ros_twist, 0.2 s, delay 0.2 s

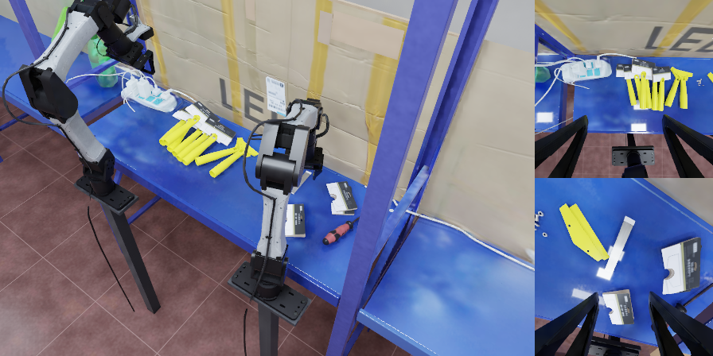R 331 -208 90, 5 1 -100, 42 -91 2, 65. L 275 352 294, 45 -1 -89, 0 -100 1, 98. Camera -453 -613 1002, 57 39 -73, 56 -83 0

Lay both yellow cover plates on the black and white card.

right_twist: {linear: {x: 0.058, y: 0.146, z: -0.080}, angular: {x: 0.10, y: 0.03, z: 0.62}}
right_gripper: {position: 0.071}
left_twist: {linear: {x: 0.000, y: 0.000, z: 0.000}, angular: {x: 0.00, y: 0.00, z: 0.00}}
left_gripper: {position: 0.098}
